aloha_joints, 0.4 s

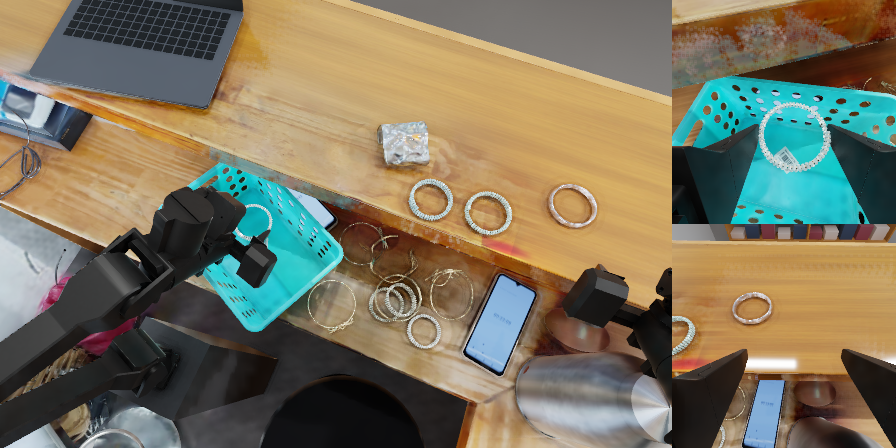R joints 1 70 75 -45 0 0, 351 -307 286, 77 1 -64, 2 -100 0, 86. L joints -20 53 41 -30 -6 -1, 277 225 159, 72 -16 -68, -27 -96 -5, 59. Camera 115 3 779, 32 13 -94, 38 -93 0
[-0.357, 0.931, 0.708, -0.531, -0.099, -0.024, 0.69, 0.011, 1.214, 1.304, -0.785, -0.003, -0.008, 1.00]

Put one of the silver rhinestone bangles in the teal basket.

[-0.262, 1.356, 0.607, -0.193, -0.197, -0.099, 0.21, 0.011, 1.214, 1.304, -0.785, -0.003, -0.008, 1.00]
